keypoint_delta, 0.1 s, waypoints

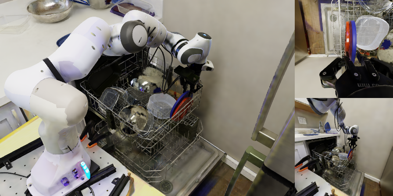R 213 922 1028, -13 99 -2, -73 -8 68, 32. Camera 711, 0 68 73, 100 1 0

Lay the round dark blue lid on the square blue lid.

R500501501495501505502501499
